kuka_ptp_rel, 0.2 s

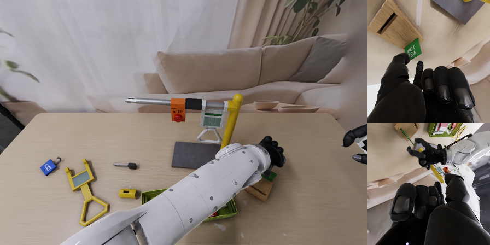R joints -112 -42 127 -90 17 -39 49, 381 -381 307, -1 96 -26, -100 -1 -1, 20, tips -8 -136 199, 10 -161 200, -4 -123 119, -5 -129 104, 21 -117 96. L joints 49 -112 -32 -38 85 -9 -11, 458 -302 89, -18 -34 -92, 78 -62 8, 28, tips -17 138 204, 4 169 193, -4 127 108, 4 136 94, 15 128 80. Camera 162 -9 622, 70 1 -72, 0 -100 -1

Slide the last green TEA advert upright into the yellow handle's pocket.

R: GRIP(22.0)
L: PTP_REL {A1 -0.71, A2 -2.56, A3 0.32, A4 6.24, A5 0.40, A6 0.74, A7 3.83}
L: GRIP(24.1)
